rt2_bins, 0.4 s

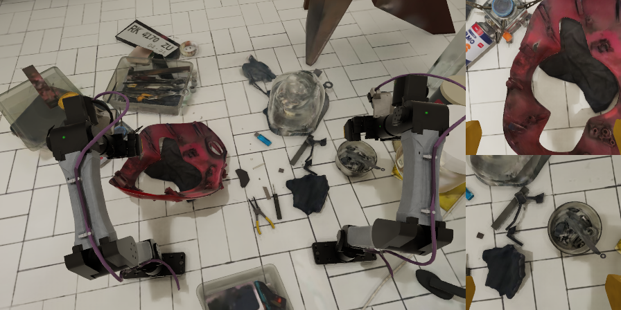R 272 -353 315, 48 1 -88, -1 -100 -1, 93. L 274 359 310, 46 1 -89, 3 -100 0, 93. Camera -164 49 984, 50 -2 -87, -7 -100 -2

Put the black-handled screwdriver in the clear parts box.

0 120 149 105 129 137 130 163 128 128 128 128 128 128 0
